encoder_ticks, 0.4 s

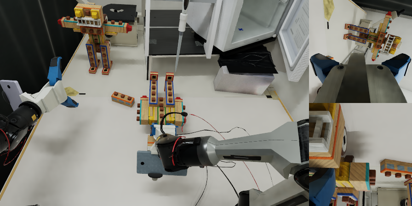R joints 66 84 -41 -60 46 68, 295 -83 85, 69 -2 -73, 4 100 1, 29. L joints 4 69 -27 35 -21 10, 419 244 185, 95 -14 -29, 32 17 93, 47. Camera -136 -16 705, 66 -5 -75, -3 -100 5
2796,3006,1586,1366,2571,2824,29,2095,2837,1739,2448,1807,2159,47

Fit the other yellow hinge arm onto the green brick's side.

2800,3012,1588,1359,2566,2824,0,2090,2846,1728,2443,1841,2184,48
